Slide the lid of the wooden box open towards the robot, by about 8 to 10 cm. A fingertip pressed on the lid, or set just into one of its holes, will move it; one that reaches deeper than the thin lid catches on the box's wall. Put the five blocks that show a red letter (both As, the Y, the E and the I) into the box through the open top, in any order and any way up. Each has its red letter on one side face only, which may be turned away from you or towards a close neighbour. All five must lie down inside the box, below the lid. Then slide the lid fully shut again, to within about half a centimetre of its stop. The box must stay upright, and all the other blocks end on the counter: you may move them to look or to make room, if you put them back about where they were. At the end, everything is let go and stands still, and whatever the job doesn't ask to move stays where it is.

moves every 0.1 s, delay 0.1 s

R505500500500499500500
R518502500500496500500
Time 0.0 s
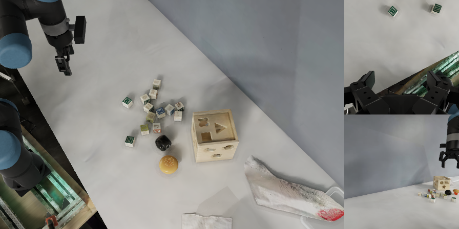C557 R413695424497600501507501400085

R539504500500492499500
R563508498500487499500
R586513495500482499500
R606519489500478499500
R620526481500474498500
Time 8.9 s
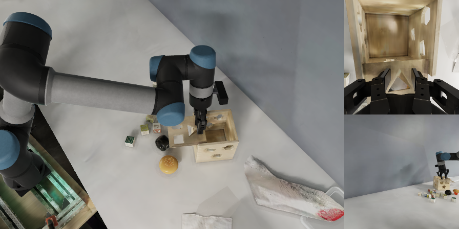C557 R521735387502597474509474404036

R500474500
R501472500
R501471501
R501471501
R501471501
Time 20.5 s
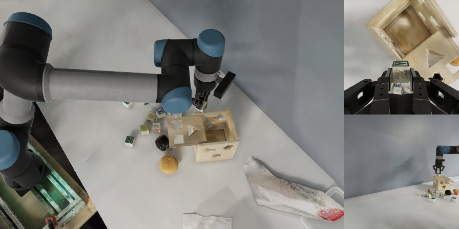C557 R527721401499600500444500417028

R545484453
R531489467
R518493480
R510496489
R505497494
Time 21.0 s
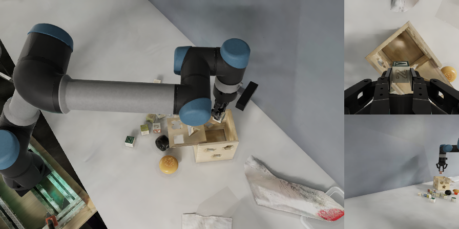C557 R538717390499600500445500416028

R503498497
R502498498
R501499498
hold
hold
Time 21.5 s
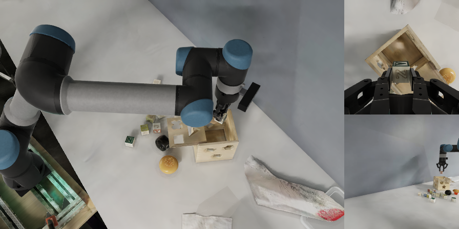C557 R539717389499600500445500416028

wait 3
R500506500499499499490
R501512500499499498490
R501518500498499497490
R501521500498500497490
R501522500498500496490
R501522500498500496490
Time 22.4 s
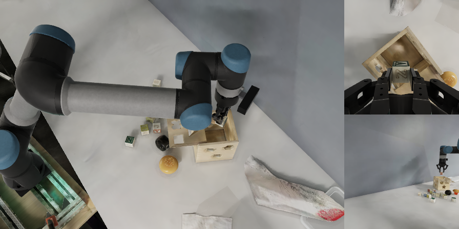C557 R539722388501600498446499416028

R501522500498500496490
R501522501498500496490
R500517501498500497490
R500517501498500497490
R500517501498500497490
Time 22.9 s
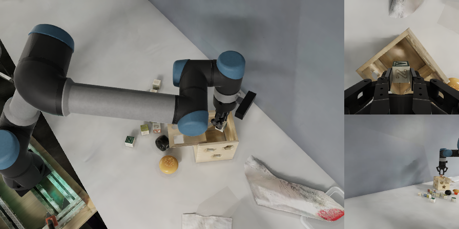C557 R540729387505600496446500416028

R501519501498500496490
R501520501498500496490
R501522501498500496490
R501522501498500496490
R501523501498500496490
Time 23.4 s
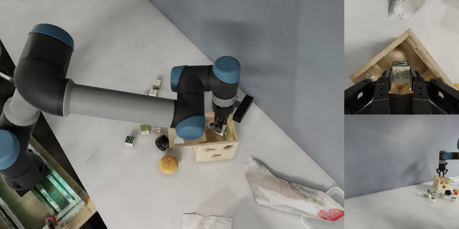C557 R541735387509599494446500416028

R501524501498500496490
R500521501498500497490
R500522501498500498490
R500522501498500498490
R500518501
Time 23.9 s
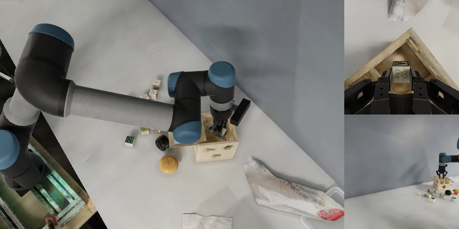C557 R542741386512599492446500416028

R500520501498500497490
R501521501498500496490
R501523500497500496490
R502525500497500495490
R502526500497500495490
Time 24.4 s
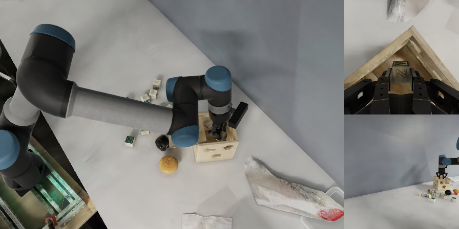C557 R542747386516598490446500416028

R502526500497500495490
R501524500497500495490
R501521500497500496490
R500517501498500497490
R500513501
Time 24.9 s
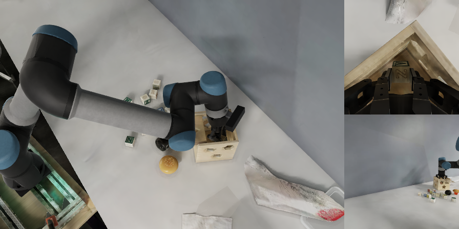C557 R543753385521597486446500416028

R499509502499500499514
R498506502499500500507
R498505502499500500507
R498504502500500500507
R498503502
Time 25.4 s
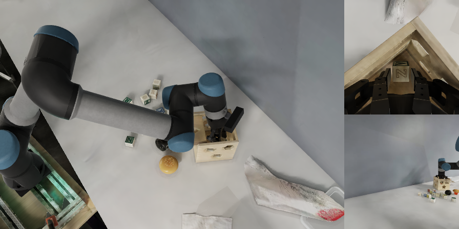C557 R543755385522596485446500416035

R498503502
R498496503501500502500
R497489503502500503500
R497483503503500504500
R498477503503500505500
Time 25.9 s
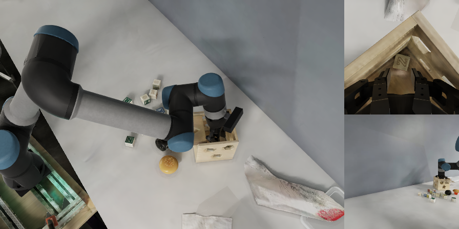C557 R542755386520597486446499416035

R498472502503500505500
R499469502504500505500
R499468501504500505500
R499471500503500504500
R499470500503500503500
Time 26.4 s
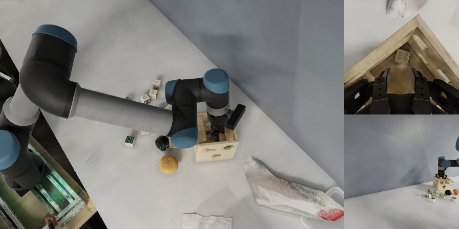C557 R541749387514599490446499416035

R500470499502500502500
R500468499502500502500
R500467499502500502500
R500466499503500502500
R500466499503500502500
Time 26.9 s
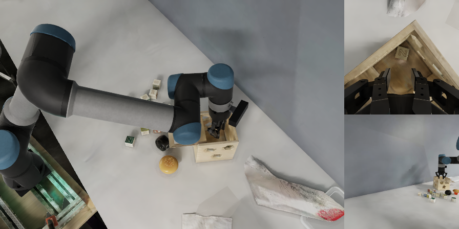C557 R540743388510599492446499416035

R500466499503500502500
R499466499503500503500
R500470499
R500470499
R500470499502500502500
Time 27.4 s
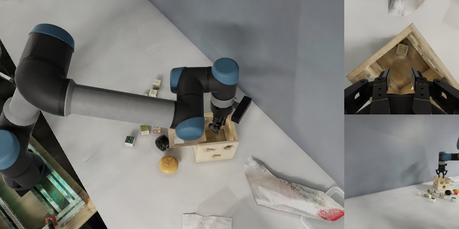C557 R540736388506600495446499416035

R499468499
R499467499502500502500
R499466499502500502500
R499466499502500503500
R499466499503500503500
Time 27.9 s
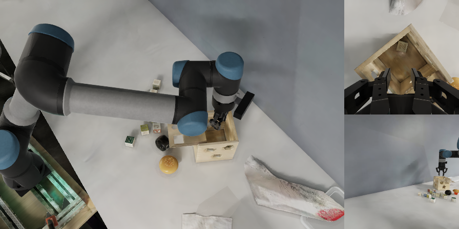C557 R539729389503600497446499416035

R499466499503500503500
R499472499502500502500
R500477499
R500482499501500501500
R500487498
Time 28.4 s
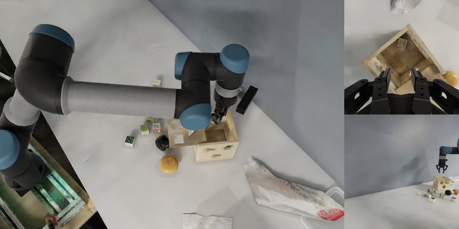C557 R539721389500600499446499416035

R501490498
R501493498
R501495498
R501496497
R501496497
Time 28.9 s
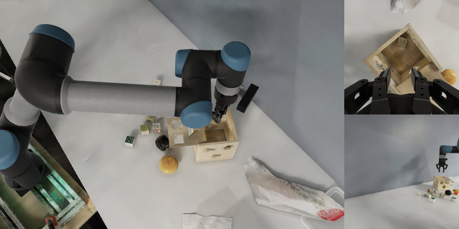C557 R538720389500600499446499416035

R501496497
R501497498
R501498499
hold
hold
hold
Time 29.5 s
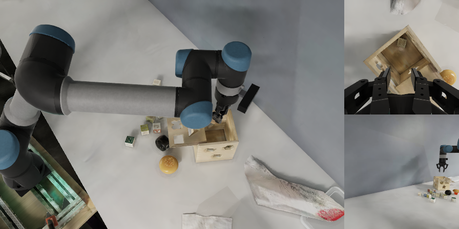C557 R539719389500600500446500416035

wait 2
R496505511500499500500
R487516538500496500500
R469533576500492500500
R445551616500488500500
R449544602500489500500
R426555623500487500500
R440540592500490500500
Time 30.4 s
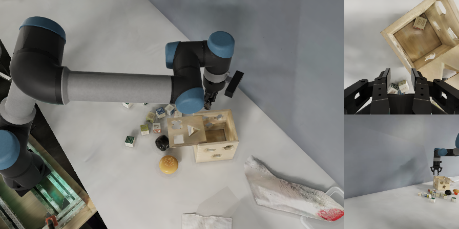C557 R528731414500600500454500411035

R416550607500487500500
R433538580500490500500
R410547592500488500500
R429535568500491500500
R412541574500489500500
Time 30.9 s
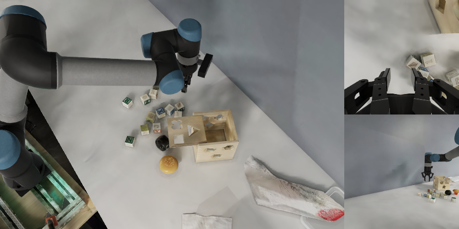C557 R506744442500600499465499406035

R407541568500489500500
R416536558500490500500
R437525541500493500500
R459515524500496500500
R477507513
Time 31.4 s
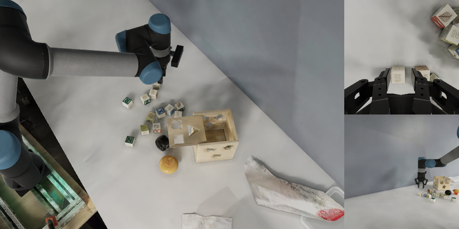C557 R484755459499600499474499403035

R487503506
R493500503
R496499502
R497499501
hold
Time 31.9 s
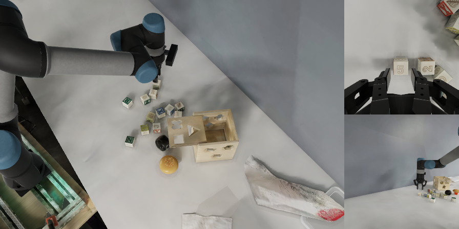C557 R481756461499600499475499403035

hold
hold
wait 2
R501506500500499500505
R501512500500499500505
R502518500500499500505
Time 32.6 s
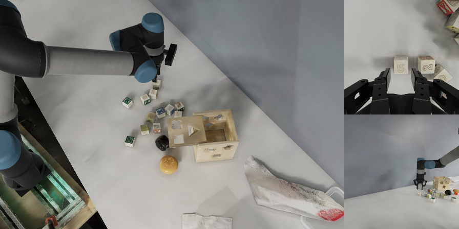C557 R481756461500600500475499403035

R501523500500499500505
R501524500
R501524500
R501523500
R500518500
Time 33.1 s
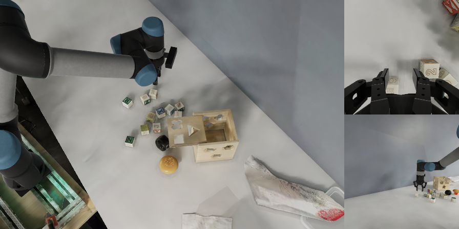C557 R481761461500600500475500403040

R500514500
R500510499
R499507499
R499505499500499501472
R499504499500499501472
